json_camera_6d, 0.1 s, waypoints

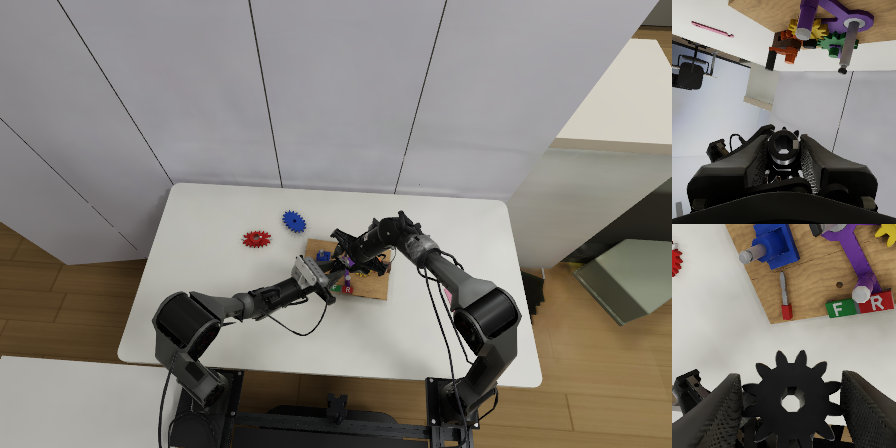R 22 97 988, -49 38 78, 76 63 16, 54. L 4 116 991, 83 -32 46, -56 -60 58, 28. Camera 1091, 1 -49 -87
{"right": {"position": [0.022, 0.097, 0.988], "rotation": [0.431, -0.674, 0.600, 0.759, 0.631, 0.163], "gripper": 0.054}, "left": {"position": [0.004, 0.116, 0.991], "rotation": [-0.090, 0.731, 0.677, -0.555, -0.601, 0.575], "gripper": 0.028}}

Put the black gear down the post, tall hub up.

{"right": {"position": [0.022, 0.097, 0.987], "rotation": [0.434, -0.668, 0.605, 0.755, 0.636, 0.161], "gripper": 0.064}, "left": {"position": [0.006, 0.118, 0.990], "rotation": [-0.090, 0.731, 0.677, -0.555, -0.601, 0.576], "gripper": 0.000}}
